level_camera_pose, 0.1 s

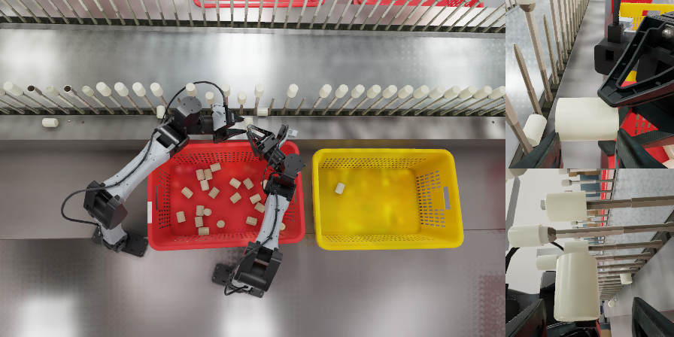R 49 921 278, -67 3 74, -1 100 -5, 56. L 18 916 296, 96 27 11, 11 -2 -99, 36. Camera 1081, 6 98 17, 100 -6 0
R512730319433503574499600495056 L505729324596527511511498401036

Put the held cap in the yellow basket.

R511728322435502576499600497056 L505729324596527511512498401031
